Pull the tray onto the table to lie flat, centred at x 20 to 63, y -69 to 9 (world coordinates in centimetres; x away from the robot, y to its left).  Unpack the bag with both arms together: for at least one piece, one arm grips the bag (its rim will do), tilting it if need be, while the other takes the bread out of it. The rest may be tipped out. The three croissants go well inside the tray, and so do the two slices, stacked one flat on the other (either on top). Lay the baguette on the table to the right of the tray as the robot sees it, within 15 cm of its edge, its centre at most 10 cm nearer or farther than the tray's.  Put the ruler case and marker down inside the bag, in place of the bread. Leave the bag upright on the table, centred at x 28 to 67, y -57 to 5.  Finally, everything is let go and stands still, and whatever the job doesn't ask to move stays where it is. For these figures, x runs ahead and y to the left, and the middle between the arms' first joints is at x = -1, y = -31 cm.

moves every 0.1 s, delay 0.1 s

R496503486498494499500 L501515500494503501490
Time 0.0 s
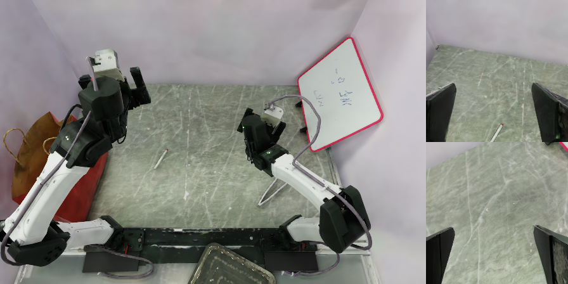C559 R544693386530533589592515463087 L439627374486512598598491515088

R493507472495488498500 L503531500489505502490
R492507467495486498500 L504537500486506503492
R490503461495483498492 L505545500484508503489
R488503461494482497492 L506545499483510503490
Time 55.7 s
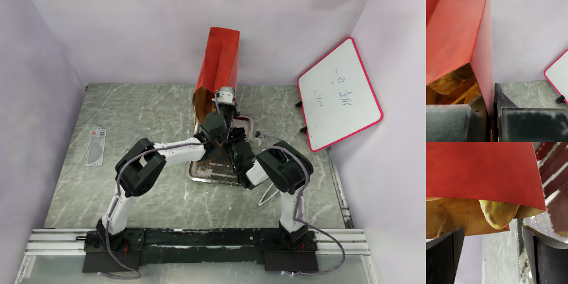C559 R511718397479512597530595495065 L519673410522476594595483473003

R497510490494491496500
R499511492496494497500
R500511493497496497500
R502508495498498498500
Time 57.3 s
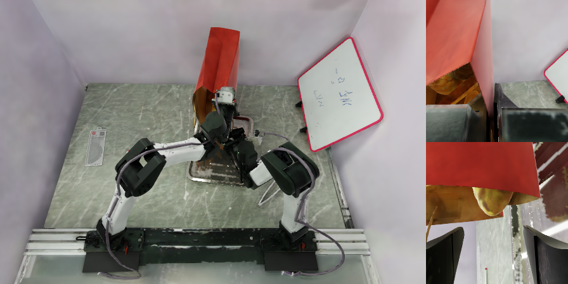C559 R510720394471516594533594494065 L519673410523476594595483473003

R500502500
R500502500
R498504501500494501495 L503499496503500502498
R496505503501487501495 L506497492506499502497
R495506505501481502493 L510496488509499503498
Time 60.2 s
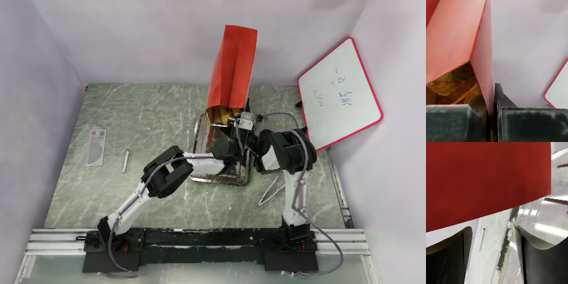C559 R513722400431502572528593524045 L531672399520446582597498475003

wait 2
R505500502501500499500 L505499499502499501498
R509499504 L510498497504499501498
R513498505502501498500 L514498495506499501498
R516498506502501498500 L514499493506500501498
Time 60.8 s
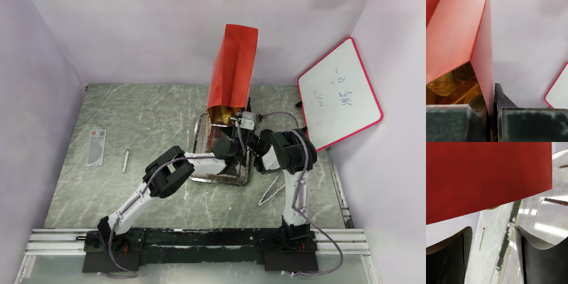C559 R514722401431502572528593525045 L533672400519444581597499476003

R513498504502501498500 L512498492506500501498
R511497503502499498500 L508494492506499499498
R509497503502498498500 L506489493507498498497
R507496502 L503488493507498497498
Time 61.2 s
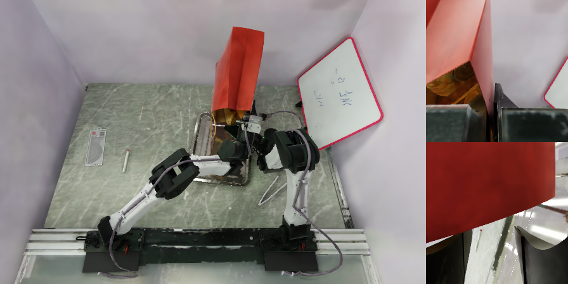C559 R518722402431501572530591528045 L538673399519442579597502478003

R508497502502498499500 L502488493507497496498
R508498501501497499500 L501490492507496496497
R507498502 L500490493506497496498
R506499502 L497493493505498496498
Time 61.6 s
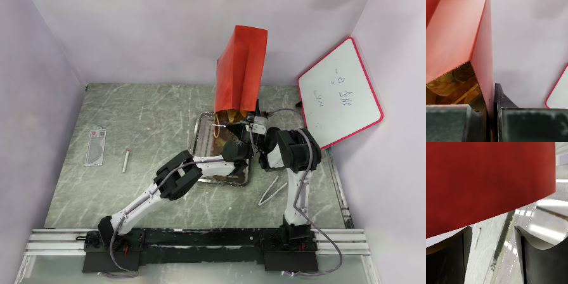C559 R520720403429499571530590531045 L540672398517439578598503480003

R503501500 L495494494504499496498
R501502499 L494494495503499496498
R501502500 L494494495503499495498
R502502500 L494494495503500495498
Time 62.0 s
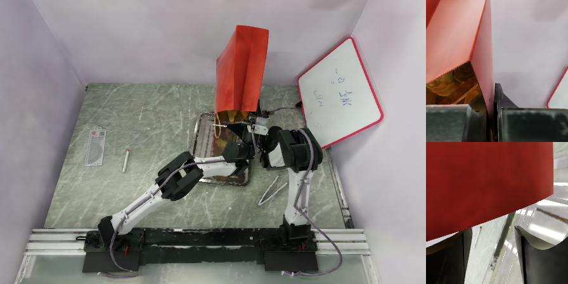C559 R520720403428499570529590531045 L540672398517439577598504481003

R502502500 L494494495503500495498
R502502501 L494495496503500495498
R501502501 L494495496503500495498
L494495496503500495498
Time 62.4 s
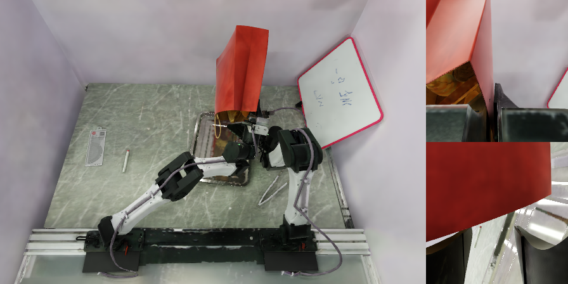C559 R520721403429500570530591530045 L540671398517439578598503481003

L494494496503500495498
L494494496503500495497
L494494496503500496498
L494494496503500496498
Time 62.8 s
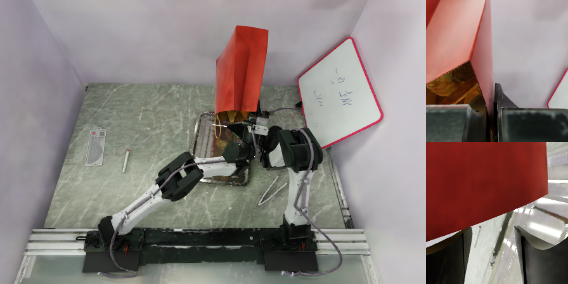C559 R520721403429501570530591529044 L540672398516439578598503482003

R501500504496499503495 L499495502504498497498
R501502507491498505495 L502496506504495497498
R501503508490498506500 L503496507504495497498
R502505505492499504500 L503499504504496499497
R503507501495499502500 L505501501503498501498
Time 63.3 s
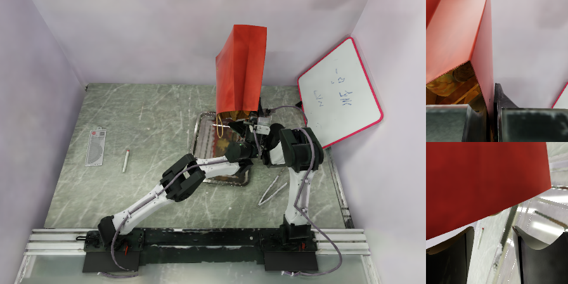C559 R521720405428501569527593526040 L541670399511435575599499485003

R505505501498500501500 L506500499503500502498
R506504501501501500500 L508499497503500502498
R507503501502501499500 L508497495504501502498
R507502501504501498500 L509495494505501502498
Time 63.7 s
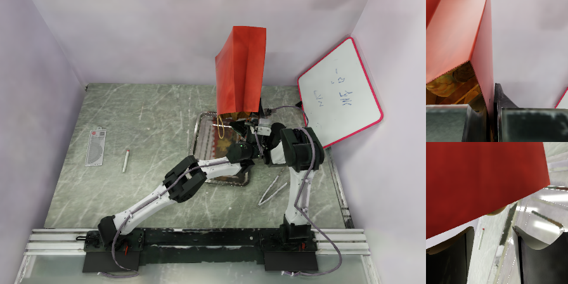C559 R523721406429502570527593525040 L542671399509433574599498486003

R507501501505501498500 L510496494505502503498
R507500501506501497500 L511496494506502503498
R505500500506501498500 L510496495506502503498
R502500499505500499500 L509496496505502504498
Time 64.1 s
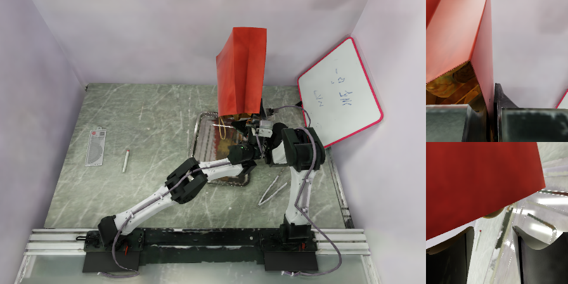C559 R525721407430501571530591528040 L542671398507431572599497487003

R501500498504500499500 L509496497504502505498
L509496497503503505498
R500501498 L509496497503503505498
R500501498 L508496497503503504498
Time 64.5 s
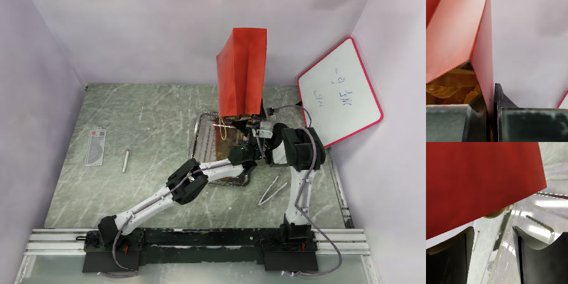C559 R525720407430500572531590530040 L543670397508430571599498486003

R500502498 L508496498503502504498
R500503498 L506498499501502504498
R500503498 L504499500
R500502498 L503501501
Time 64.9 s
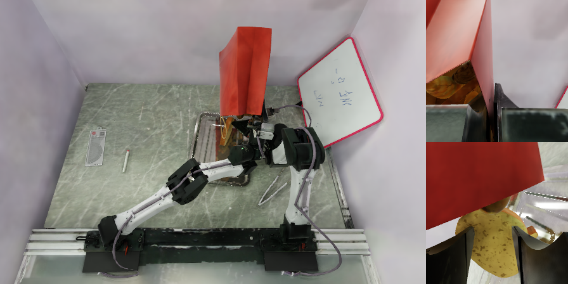C559 R525720407430499571531590531040 L544670396511428569599501484003

R500502498 L501500502
R500502498 L500498502
R500502498 L500498502
R499502498 L500497503
